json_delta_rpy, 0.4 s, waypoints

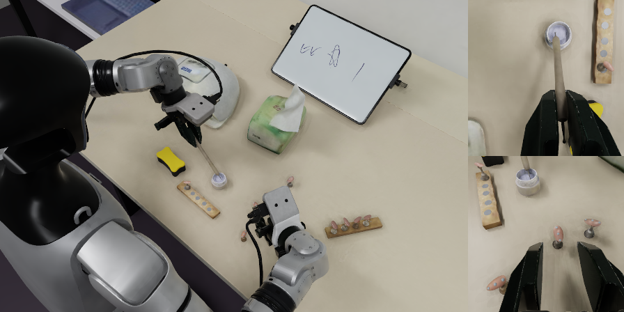R 277 -148 39, 35 81 -48, 92 -40 -1, 29. L 299 47 90, -3 -45 -89, -100 6 0, 8. Camera -57 -358 739, 46 39 -80, 63 -77 -1

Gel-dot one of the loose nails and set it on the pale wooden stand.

{"right": {"position": {"x": 2.5, "y": 6.4, "z": -7.9}, "rotation": {"roll": 0.1, "pitch": 0.1, "yaw": 0.0}}, "left": {"position": {"x": -2.3, "y": -0.1, "z": 9.8}, "rotation": {"roll": -0.1, "pitch": 0.6, "yaw": 0.0}, "grip": 0.00}}
